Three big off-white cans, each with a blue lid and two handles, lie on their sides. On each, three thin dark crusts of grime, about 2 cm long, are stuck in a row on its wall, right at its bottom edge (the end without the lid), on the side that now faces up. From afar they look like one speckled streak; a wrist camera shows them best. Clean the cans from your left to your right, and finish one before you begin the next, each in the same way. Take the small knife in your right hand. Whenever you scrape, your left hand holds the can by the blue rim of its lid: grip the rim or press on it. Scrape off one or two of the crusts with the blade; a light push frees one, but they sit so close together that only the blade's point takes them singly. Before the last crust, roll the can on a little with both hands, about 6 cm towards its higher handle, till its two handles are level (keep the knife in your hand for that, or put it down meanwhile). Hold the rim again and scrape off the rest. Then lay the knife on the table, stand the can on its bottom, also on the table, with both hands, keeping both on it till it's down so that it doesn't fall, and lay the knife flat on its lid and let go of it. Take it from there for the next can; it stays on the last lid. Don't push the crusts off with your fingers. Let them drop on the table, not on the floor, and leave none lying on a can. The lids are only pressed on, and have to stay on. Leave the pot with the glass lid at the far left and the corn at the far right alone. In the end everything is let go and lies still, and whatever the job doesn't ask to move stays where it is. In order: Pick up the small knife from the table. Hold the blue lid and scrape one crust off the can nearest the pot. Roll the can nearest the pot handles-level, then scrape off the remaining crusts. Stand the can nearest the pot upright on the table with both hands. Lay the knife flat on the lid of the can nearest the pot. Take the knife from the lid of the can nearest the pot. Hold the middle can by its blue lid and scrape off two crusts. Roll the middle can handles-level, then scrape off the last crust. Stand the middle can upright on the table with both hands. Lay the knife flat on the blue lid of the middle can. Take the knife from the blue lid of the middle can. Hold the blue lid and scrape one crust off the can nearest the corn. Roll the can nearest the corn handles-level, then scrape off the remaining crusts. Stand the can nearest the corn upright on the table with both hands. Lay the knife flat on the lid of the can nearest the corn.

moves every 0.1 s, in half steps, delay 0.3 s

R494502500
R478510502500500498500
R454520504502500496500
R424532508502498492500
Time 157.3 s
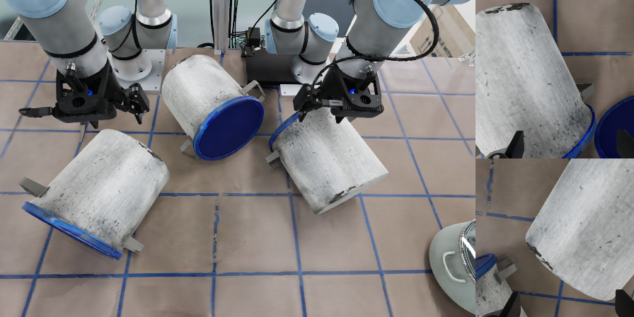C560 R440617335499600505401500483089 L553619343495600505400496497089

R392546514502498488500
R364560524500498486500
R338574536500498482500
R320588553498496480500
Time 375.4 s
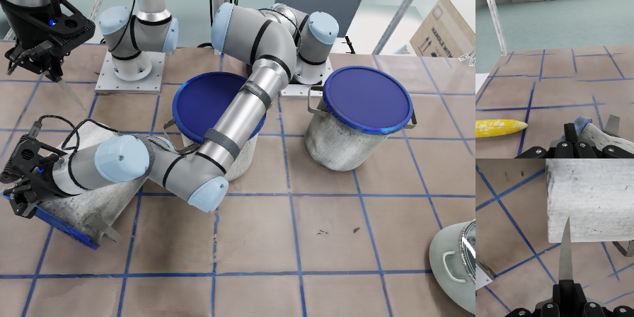C560 R406600355472596504456491411017 L388629298411544495497505600000

L534504482
L532484484500502496514
L530464486500502494506
L546430484492504484528
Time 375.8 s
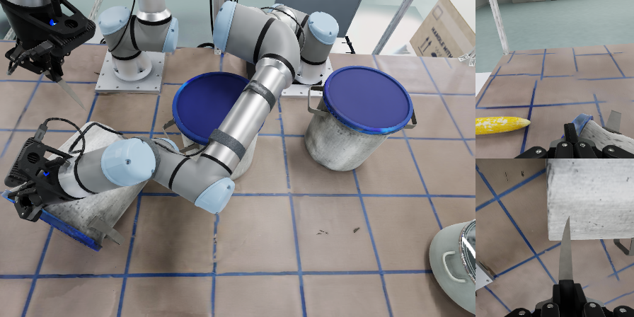C560 R406600355471596504456491411017 L391628296411544495497505600000

L564398480486506476528
L568386480482506474533
L570390482482506474530
L554418486486506480526
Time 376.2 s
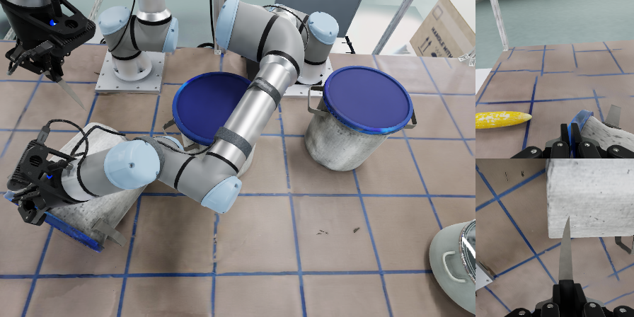C560 R406600355471596504456491411017 L395626295412547496498505600009

L538444492490504486512
L522466494494502492506
L514478496
L508486496
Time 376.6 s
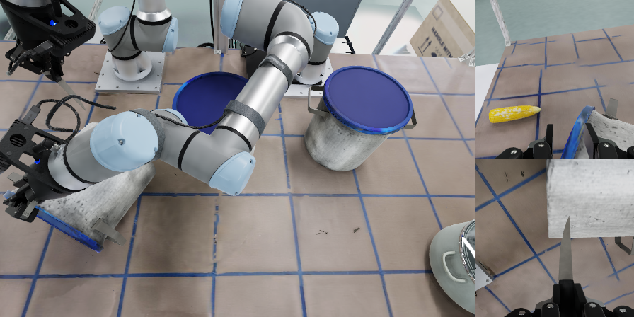C560 R406600355471596504456491411017 L402615293417556495502512599037

L506488496
L504490498
L502494498
hold
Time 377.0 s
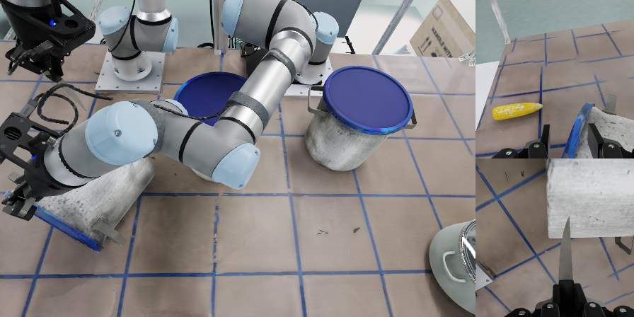C560 R406600355471596504456491411017 L404612293419558494503513599040

hold
hold
hold
R496506496500504496490
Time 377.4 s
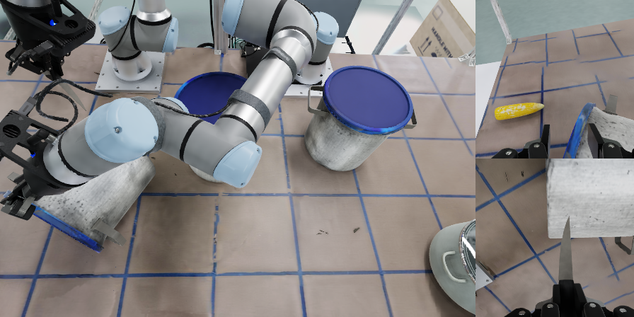C560 R406600355471596504456491411017 L404611292419558494503514599040

R482524480496514488490
R460548458490528474490
R430572432480544460490
R396590406470560448490
R358598388460570440490
R322596379448578434490
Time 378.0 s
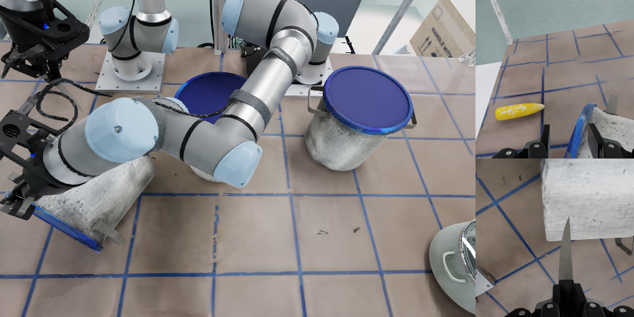C560 R404603353476597504451492413017 L404611292419558494502514599040

R288584381440580434490
R326560411452562450490
R310544425448560456490
R304528445446556462490
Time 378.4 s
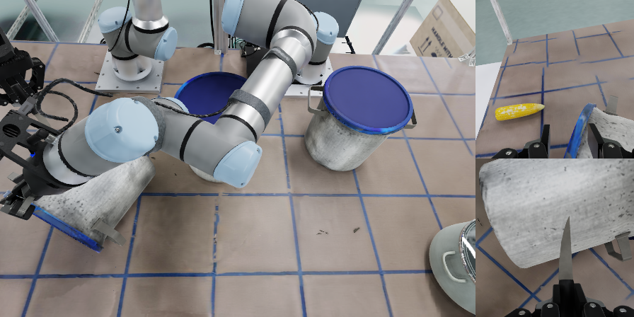C560 R389614341499600492428494431017 L404611292419558494502514599040

R298518459446554466490
R310510473448548470490
R346504486458538478490
R396500494472524486490
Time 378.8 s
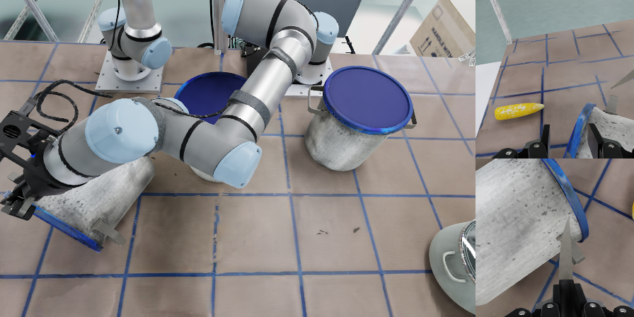C560 R366621330514594469412498453017 L404611292419558494503514599040

R438500498484514492490
R468500500492508496490
R486500500
R494500500
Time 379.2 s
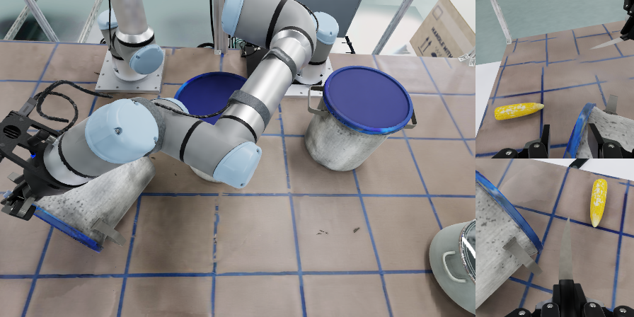C560 R347622328516585450405500469017 L404611292419558494503514599040

hold
hold
hold
R498512498
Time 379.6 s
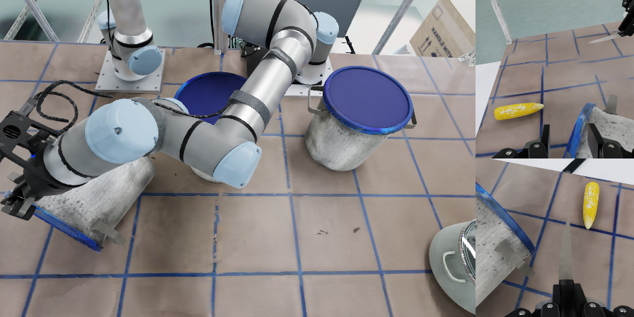C560 R344621328516583447404500471017 L404611292419558494503514599040

R490544490
R480590482
R472644476
R470694474
R476734478
R488758488
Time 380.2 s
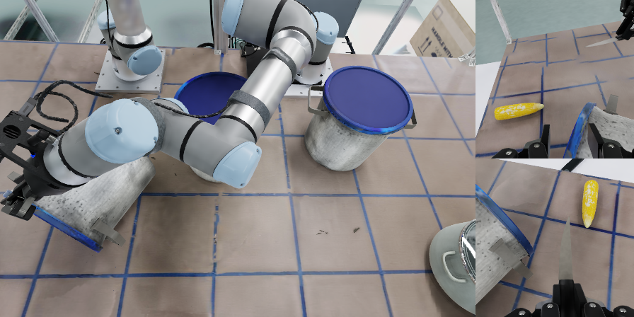C560 R343626327516583447404501472017 L404611292419558494503514599040

R496704496
R508702506
R520694516
R530688522
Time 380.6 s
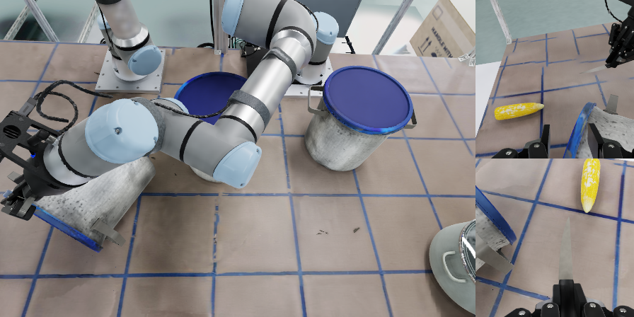C560 R339652324516583447404501472017 L404611292419558494503514599040

R534668526
R530630524
R524586518
R516550512
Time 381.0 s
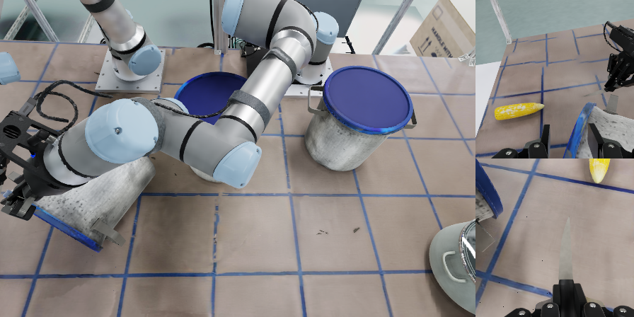C560 R341676325516583447404501472017 L404611292419558494503514599040

R508526506
R504512502
R502506500
hold
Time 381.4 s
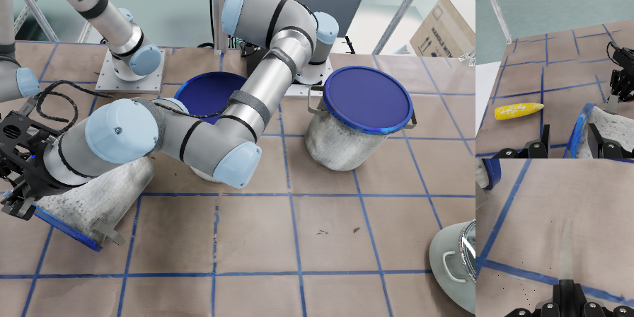C560 R344688328516583447404501472017 L404611292419558494503514599040

hold
hold
hold
hold
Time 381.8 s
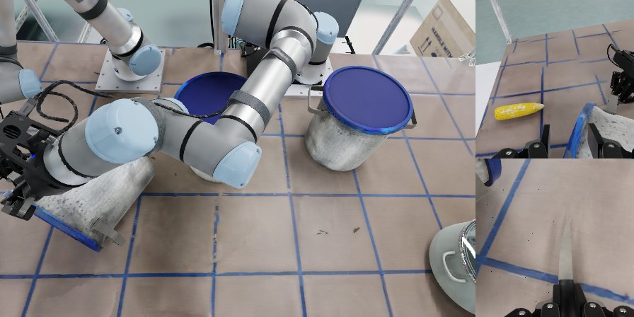C560 R344689328516583447404501472017 L404611292419558494503514599040

R500502500
R500506500
R500512500
R500520500
R500520500
R500520500
R500516500
R500512500
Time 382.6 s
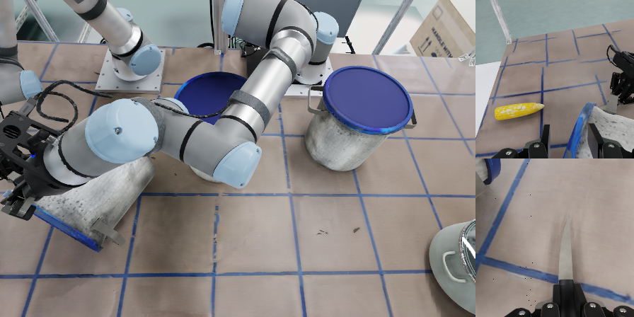C560 R344690328516583447404501472017 L404611292419558494503514599040

R500508500500500500524
R500506500500500500524
R500504500500500500524
R500500500500500500524
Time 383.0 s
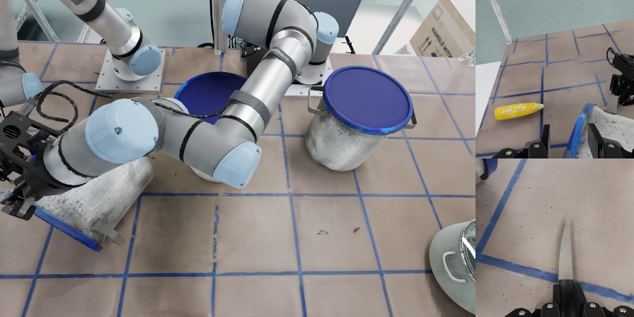C560 R344692328516583447404501472017 L404611292419558494503514599040

R500476500500498500514
R502454500
R502410500502492502500
R500372500504486506500
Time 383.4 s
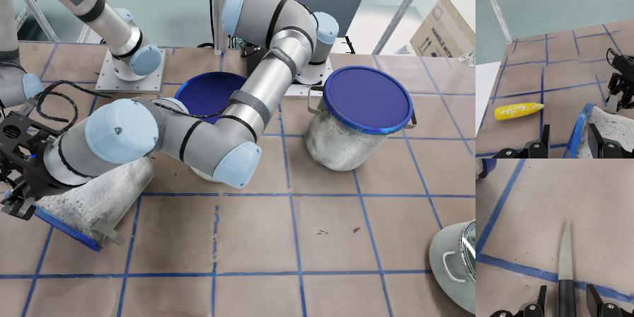C560 R344693328516583447404500472041 L404611292419558494503514599040

R500344500506482508500
R500324500508478510500
R500360502506482508500
R502354502506482508500
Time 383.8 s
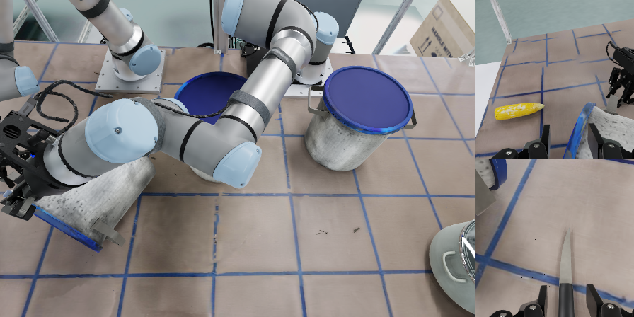C560 R344685328517584448405500469041 L404611292419558494503514599040

R502350502506480508500
R502334502506478508500
R500320502508476508500
R502358502506482506500
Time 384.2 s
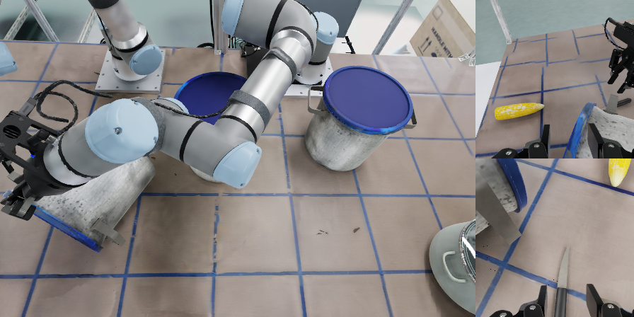C560 R344666328518586452408498461041 L404611292419558494503514599040

R502354502506482508500
R502350502506482508500
R502356502506482508500
R502364502506482508500
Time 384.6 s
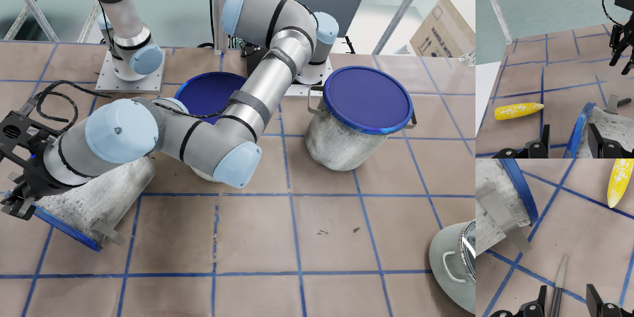C560 R344648328520588456412496453041 L404611292419558494503514599040

R502400502504488506500
R502432502502492504500
R502460502
R502478502
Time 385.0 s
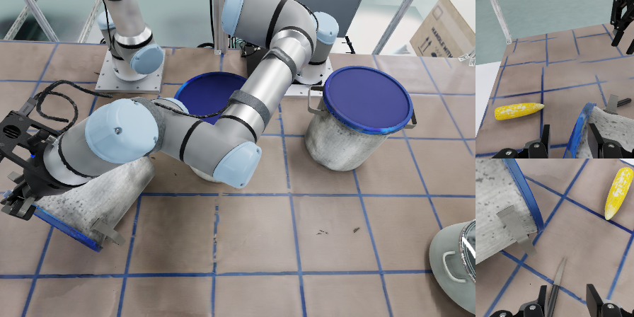C560 R344631328520590460416495447041 L404611292419558494503514599040

R500488502
R500492502
R500494500
hold
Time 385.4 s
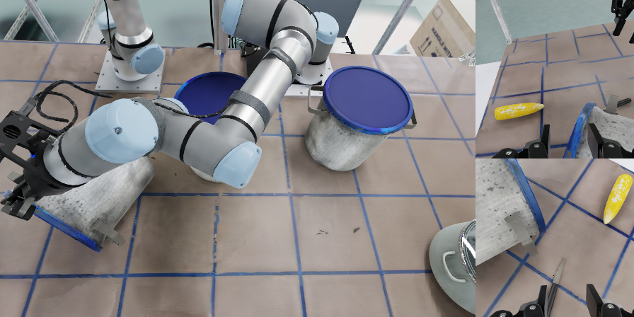C560 R344626328520590461417494445041 L404611292419558494503514599040

hold
hold
hold
hold
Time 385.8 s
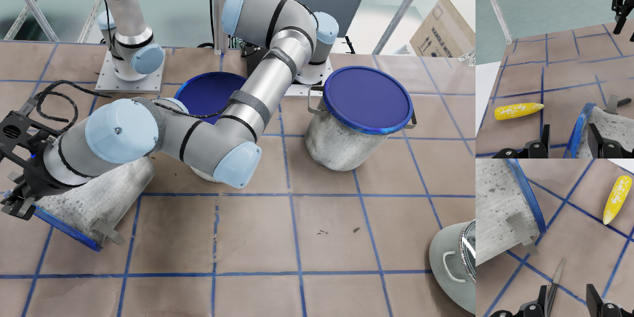C560 R344625328520590461417494444041 L404611292419558494503514599040

L506508496498502498500
L522534488494504490500
L546572476488510480500
L576616464484518466500
L606654460482526456500
L628678462480536448500
L642692470482542446500
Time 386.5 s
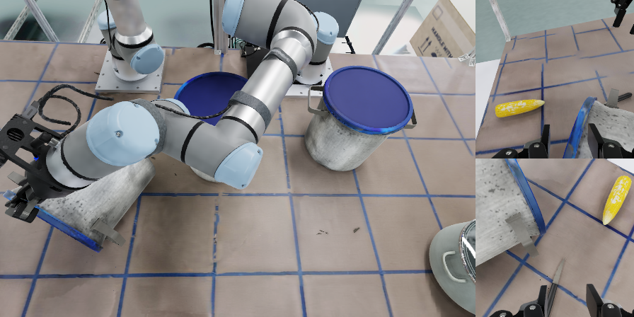C560 R344624328519590461417494444041 L406614291421560494505516599040

L644686482486546448500
L634662494490544454500
L606626500496536464500
L574586502498524476500
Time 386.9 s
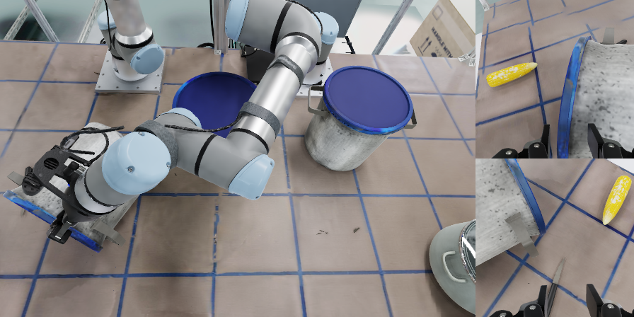C560 R344625328520590461417494444041 L420633286433574497521522595040

L544554502500516486500
L524534502500508492500
L512522500
L508516500
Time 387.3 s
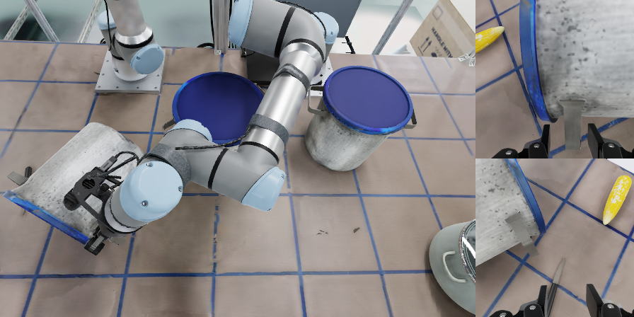C560 R344625328520590461417494444041 L433648286446584504539521590040

L504514500
L504512500
L502508500
L500504500
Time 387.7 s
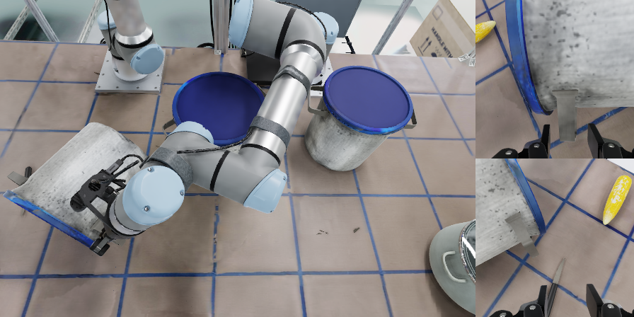C560 R344625328520590461417494444041 L435650286448585505542520589040

hold
hold
hold
L498496500
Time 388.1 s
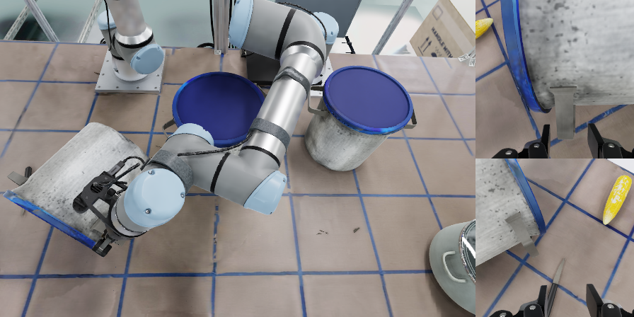C560 R344625328520590461417494444041 L435651286449586506542519589040

L500496500
L500496500
L500496500
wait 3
R514510494504492502500
R550538476510472510500
R598574456520444518500
R640604440528422526500
R660614438530410530500
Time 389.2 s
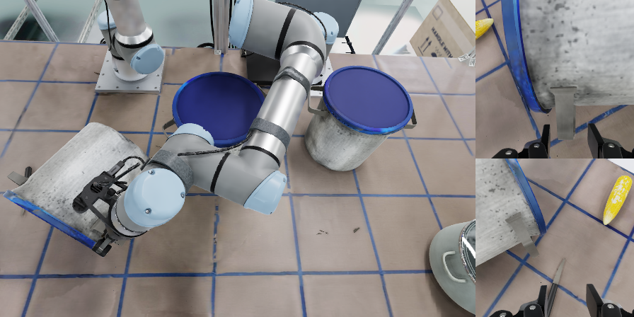C560 R345625328520590462418494444041 L435651286448585506542520589040

R646602448526420528500
R606574464520442520500
R566546478512464514500
R536524488506480508500
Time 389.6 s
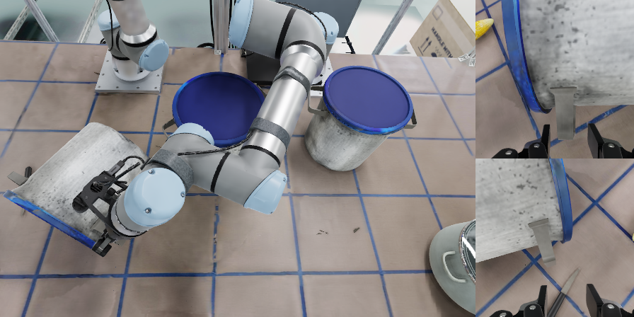C560 R359635322520595476437494423041 L435651286448585505542520589040

R516512494502490504500
R508506496
R502504498
hold
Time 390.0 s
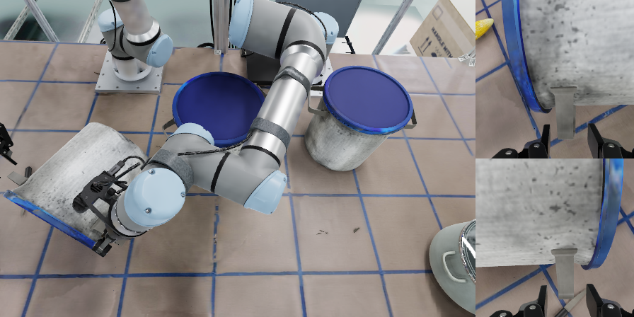C560 R369642318517598486453495412041 L435651286448585505542520589040

hold
hold
hold
R500504502 L496504500
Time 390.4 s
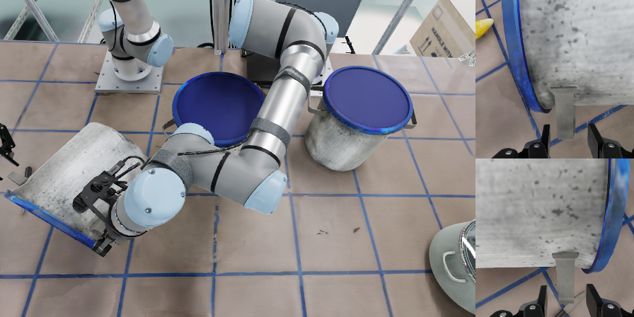C560 R370643318516598486455495411041 L435651286448585505542520589040

R500508500 L494508500
R502516498500500498500 L490516500502500502500
R502522498500500496500 L486522500
R504526496 L482526502
R502528496498500496500 L480526502502502504500
R502524496 L482522502
R502524496498500496500 L484522502
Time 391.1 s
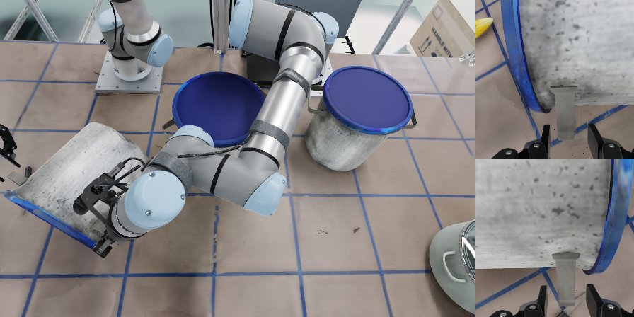C560 R370644318517598486455495411041 L435653286448585506542519589040

R502522498 L484520502
R502522498 L486520502
R502516498 L488516502
R502516498498500498500 L488514502500502502500
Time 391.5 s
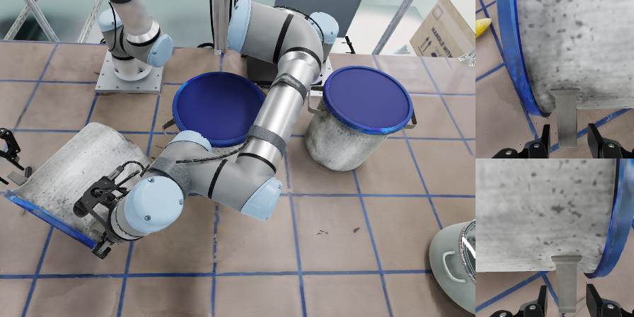C560 R370648317518597486455495411041 L433655286447585507542519589040

R502514498 L488514502
R502514498498500496500 L488514502
R502514498 L488514502502502504500
R500512498 L488512502
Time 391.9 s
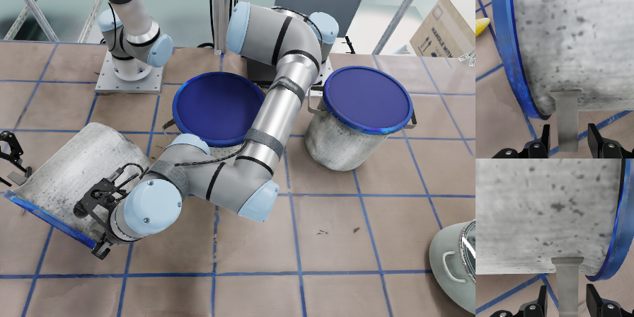C560 R370650317519597485455496411041 L432657286447584507542519589040

R500512498 L490512502
R500510498 L490510502
R500510498 L492510502
R500508498 L492508502
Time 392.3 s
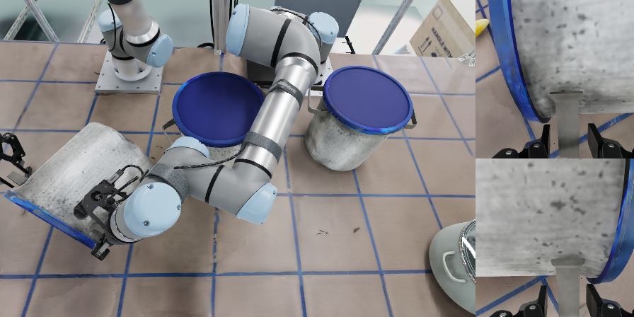C560 R371652317521597485455496411041 L431659286446584508542519589040

R500508498 L492508502
R502508498 L492508502
R502508498498500498500 L492508502
R502508500 L492508502
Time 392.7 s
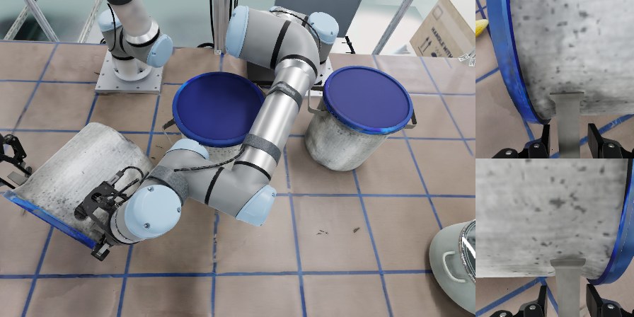C560 R371653317521597485455496411041 L430660286446583508542519589040

R502506500 L492506502
R500504500 L492506502
R500504500 L492506502
L492508502
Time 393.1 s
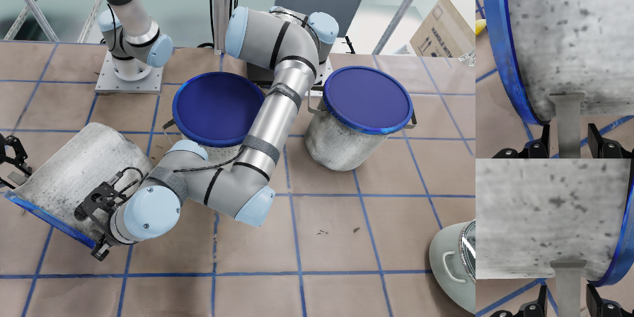C560 R371654316521596484455495411041 L430661286446583508542519589040

R500504498 L492508502
L494506502
L494504502
L494504502
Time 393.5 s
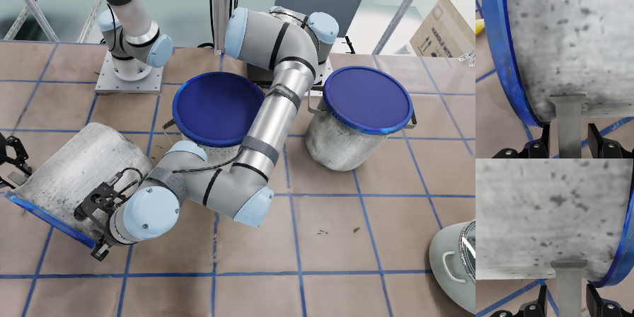C560 R371654316522596484455495411041 L429662286446583508542519589040

L496502502
L496502502
hold
hold
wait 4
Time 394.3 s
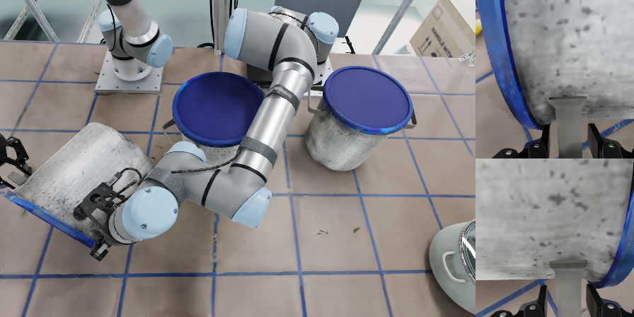C560 R371655316522596484455495411041 L429662286445583508543519588040

R500500500500500498460 L500500500500500502460
R500500500500500498460 L500500500500500502460
R500500500500500498460 L500500500500500502460
hold
R500496500500500500476 L504492498500500500469
R500492498498500502477 L504488496498500500480
